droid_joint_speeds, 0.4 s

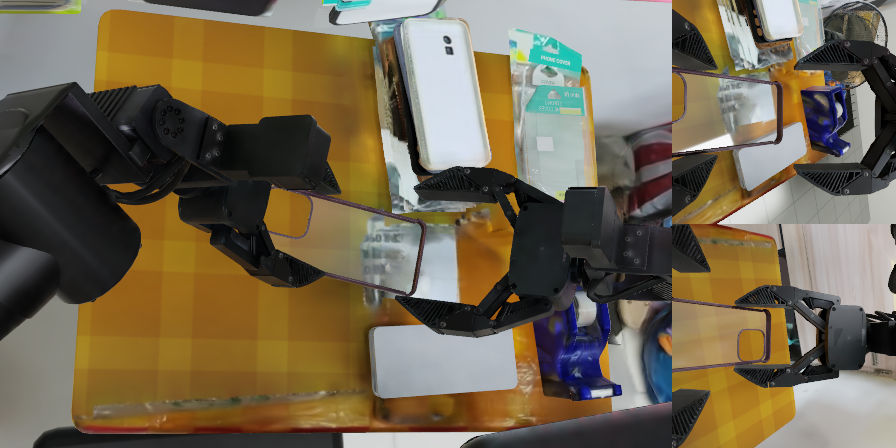R joints 2 -80 22 -143 -47 25 21, 287 -79 158, 20 76 -62, 97 -25 0, 98. L joints -23 40 -41 -122 5 35 -69, 307 -19 116, -19 -74 -64, -97 25 0, 76. Camera 154 194 903, 19 -27 -94, -6 -96 27

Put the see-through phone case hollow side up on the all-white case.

[-0.12, 0.26, 0.12, 0.04, 0.17, 0.19, 0.07, 0.05, 0.00, 0.00, 0.00, 0.00, 0.00, 0.00, 0.00, 0.36]
